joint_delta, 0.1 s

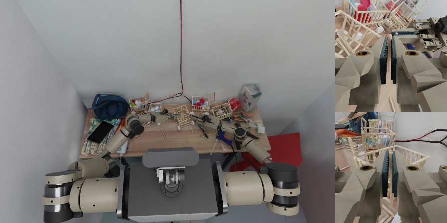R joints 124 -72 42 65 -65 27 -88, 504 -157 134, 52 82 -24, 85 -52 7, 3. L joints -114 -109 136 -83 -29 52 -13, 491 -68 173, 29 -85 -43, -68 -50 53, 4. Camera -147 7 1267, 52 -1 -85, -4 -100 -2

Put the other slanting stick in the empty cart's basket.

R500500500500500500500498 L516471498509567497440496
